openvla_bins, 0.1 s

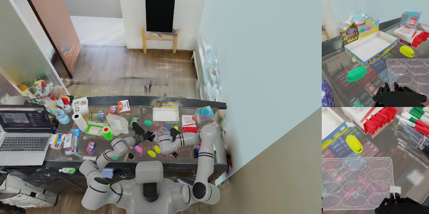R 79 301 1181, 17 39 91, 72 58 -38, 8. L -57 189 1251, 50 -5 86, 72 58 -39, 19. Camera 1156, 3 -57 -82

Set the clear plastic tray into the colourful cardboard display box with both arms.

128 128 128 128 128 128 0 128 128 128 128 128 128 72
